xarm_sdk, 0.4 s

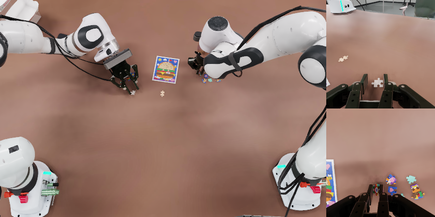R 452 -171 26, 0 6 -100, -15 -99 -6, 17. L 377 131 20, -73 -45 -52, -52 85 0, 32. Camera -187 17 1302, 34 -1 -94, -3 -100 0
right.set_servo_cartesian([452.3, -170.8, 25.7, -176.3, 0.3, -8.5])
right.set_gripper_position(172)
left.set_servo_cartesian([376.8, 130.9, 20.4, -179.8, -58.5, -148.6])
left.set_gripper_position(321)

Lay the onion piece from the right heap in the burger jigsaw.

right.set_servo_cartesian([452.1, -171.0, 25.7, -176.3, 0.3, -8.5])
right.set_gripper_position(171)
left.set_servo_cartesian([375.1, 133.2, 22.4, -180.0, -58.1, -148.6])
left.set_gripper_position(323)
